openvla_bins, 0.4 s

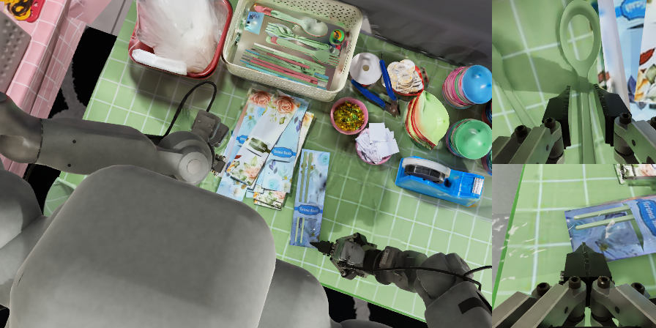R 140 166 1478, -70 -15 70, 34 -93 14, 0. L -77 -13 1502, 8 1 100, 89 45 -8, 19. Camera 1495, 0 -15 -99

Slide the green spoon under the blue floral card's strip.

128 128 128 128 128 128 0 129 128 128 128 129 128 0
